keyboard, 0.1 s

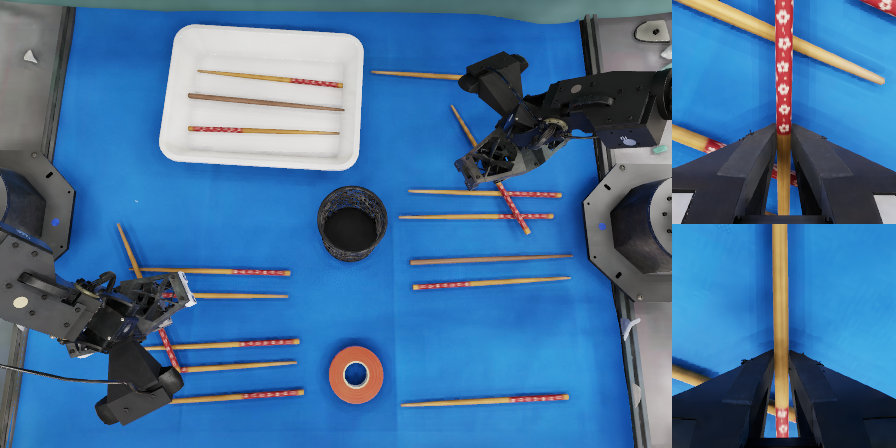R 254 651 225, 1 100 0, 90 -1 43, 5. L -248 650 8, 0 100 0, -90 0 -44, 5. Camera 665, 2 98 21, 100 -2 0

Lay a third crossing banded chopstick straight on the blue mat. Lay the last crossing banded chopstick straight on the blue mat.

R> a2 r1 x5 L> x5
